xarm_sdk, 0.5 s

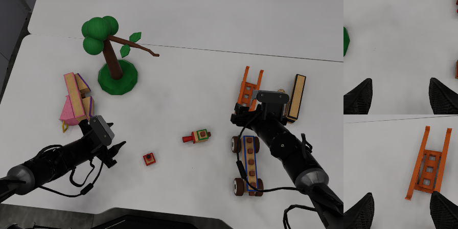R 419 -189 157, 68 25 -69, 16 -97 -19, 54. L 303 171 100, 58 -40 -71, -69 -70 -17, 57. Camera 108 -23 870, 34 5 -94, 15 -99 0
right.set_servo_cartesian([418.9, -189.2, 156.8, -164.5, -44.2, -1.3])
right.set_gripper_position(463)
left.set_servo_cartesian([303.1, 171.1, 100.2, -166.2, -43.1, -54.2])
left.set_gripper_position(484)

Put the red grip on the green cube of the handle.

right.set_servo_cartesian([519.6, -284.5, 126.1, -171.7, -34.4, -5.3])
right.set_gripper_position(471)
left.set_servo_cartesian([247.1, 106.2, 54.8, -180.0, -45.6, -59.9])
left.set_gripper_position(474)
